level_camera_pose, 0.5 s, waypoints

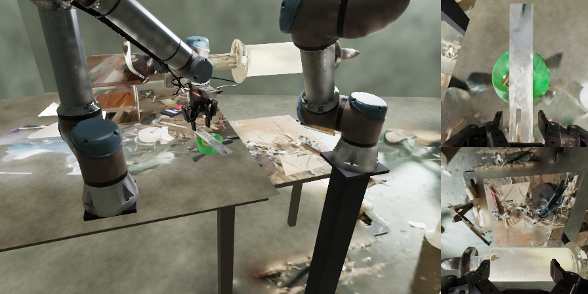R 423 136 1253, -11 86 49, -97 1 -23, 88. L -76 504 1027, 0 100 -1, -84 0 -54, 56. Camera 876, 0 50 87, 100 0 0
R606534563489586549403501477088 L481626507500600499416500446056

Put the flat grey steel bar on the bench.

L481631507500600499416499446030
